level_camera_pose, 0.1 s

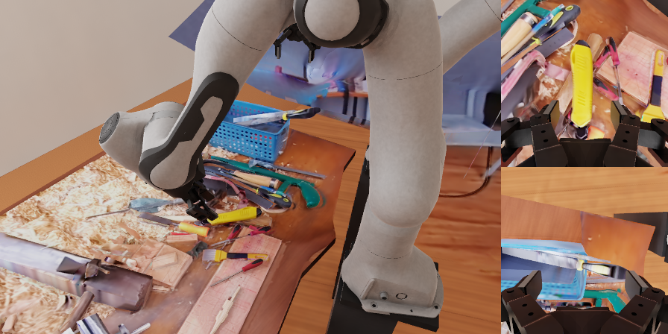R 126 509 1083, 2 100 -1, 94 -2 -33, 85. L -100 713 692, 52 83 18, 21 8 -97, 54. Camera 808, 0 65 76, 100 0 0
R532627521502600499594498467085 L475678423552583518521508403054

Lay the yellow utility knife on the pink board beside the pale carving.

L475679423554582520521509403054
